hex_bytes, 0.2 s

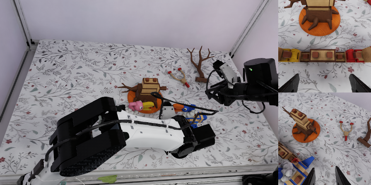R 349 505 459, -45 69 56, 76 -3 65, 35. L 176 615 338, -4 74 67, 100 -2 9, 86. Camera 699, 12 77 63, 99 -15 0

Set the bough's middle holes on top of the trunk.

800800800800800800A128047F58508088018061A5
